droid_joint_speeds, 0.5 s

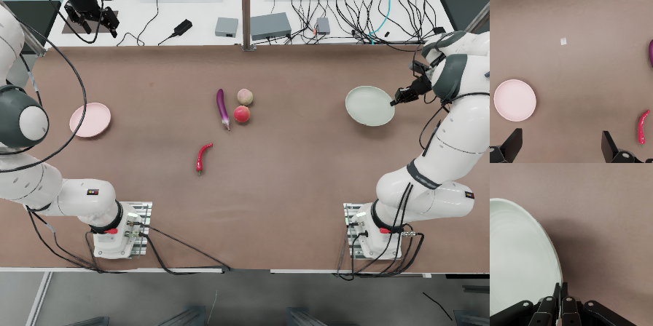R joints -10 27 -18 -112 36 117 -55, 522 -689 90, -3 47 -88, 6 -88 -47, 5. L joints 1 -2 -6 -93 3 90 4, 542 484 477, 2 4 -100, -17 -98 -5, 89. Camera -228 -14 1127, 40 2 -92, 0 -100 -2

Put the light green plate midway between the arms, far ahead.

[-0.01, 0.00, 0.01, 0.00, 0.00, 0.00, 0.00, 1.00, 0.00, 0.00, 0.00, 0.00, 0.00, 0.00, 0.00, 0.00]
